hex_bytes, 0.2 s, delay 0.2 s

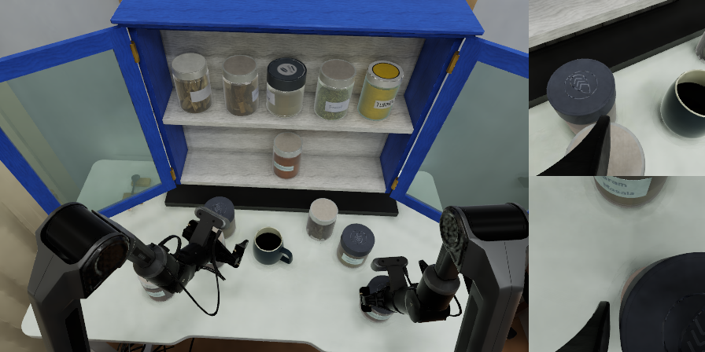R 298 879 320, -4 91 42, 100 1 8, 99. L -90 781 433, 41 57 71, 86 1 -51, 99. Camera 965, 0 79 62, 100 0 0

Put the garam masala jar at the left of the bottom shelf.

82280672F80280880A01286A9128CB7A984283C000
